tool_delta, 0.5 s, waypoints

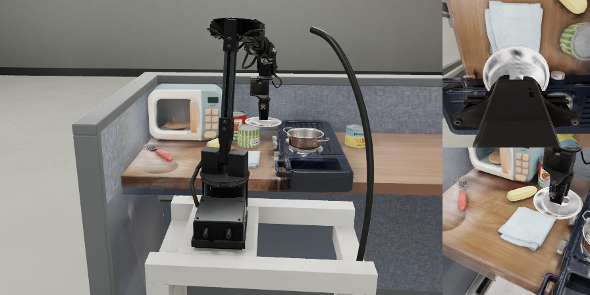R 107 348 1258, -2 100 -2, 12 3 99, 16. Camera 473, 0 33 94, 100 1 0

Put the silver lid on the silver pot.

R394483498498499498495
